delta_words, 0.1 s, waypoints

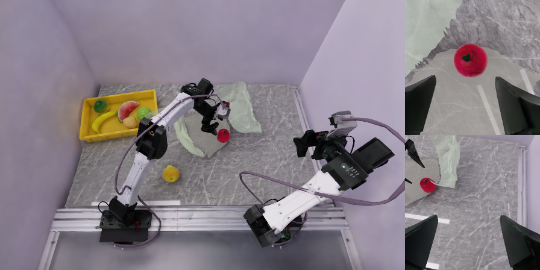R 355 608 366, -16 31 94, 98 -2 18, 84. L 85 851 575, 74 64 -21, -34 8 -94, 81. Camera 952, 1 85 52, 100 -1 0

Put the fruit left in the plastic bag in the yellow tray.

R left 1 up 1 cw 1 open 1 L right 23 down 50 near 2 ccw 1 open 1
